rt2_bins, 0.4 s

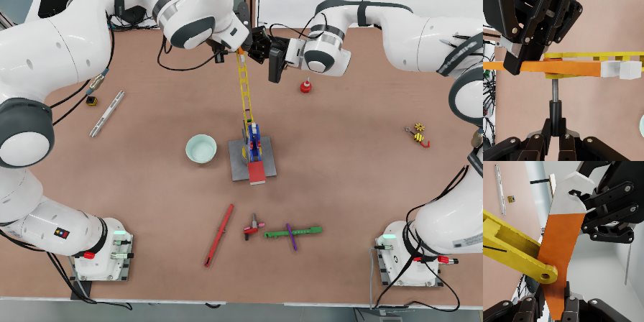R 607 45 326, 36 93 -7, 11 3 99, 26. L 550 114 335, 34 7 -94, -93 -13 -34, 14. Camera -124 9 1060, 38 3 -93, 2 -100 -3

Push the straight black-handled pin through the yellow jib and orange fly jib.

0 128 128 128 128 128 128 254 128 132 128 128 128 128 255
